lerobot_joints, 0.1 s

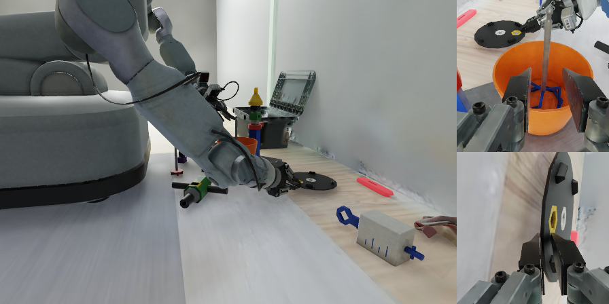R joints -63 64 3 49 -77 18 28, 461 -229 24, 80 44 -41, 36 20 91, 10. L joints 39 -34 54 -86 -36 -29 17, 315 64 172, 29 -88 -38, -95 -31 1, 26. Camera 107 -903 331, 21 94 -27, 98 -22 0
{"right_j1.pos": -62.7, "right_j2.pos": 64.0, "right_j3.pos": 3.4, "right_j4.pos": 48.6, "right_j5.pos": -76.8, "right_j6.pos": 17.9, "right_j7.pos": 27.9, "right_grip.pos": 10, "left_j1.pos": 39.1, "left_j2.pos": -33.7, "left_j3.pos": 54.1, "left_j4.pos": -85.6, "left_j5.pos": -36.1, "left_j6.pos": -28.6, "left_j7.pos": 17.0, "left_grip.pos": 26}

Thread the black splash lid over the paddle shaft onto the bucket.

{"right_j1.pos": -62.7, "right_j2.pos": 64.0, "right_j3.pos": 3.4, "right_j4.pos": 48.3, "right_j5.pos": -76.7, "right_j6.pos": 18.0, "right_j7.pos": 27.7, "right_grip.pos": 0, "left_j1.pos": 39.1, "left_j2.pos": -33.7, "left_j3.pos": 54.1, "left_j4.pos": -85.6, "left_j5.pos": -36.1, "left_j6.pos": -28.6, "left_j7.pos": 17.0, "left_grip.pos": 27}
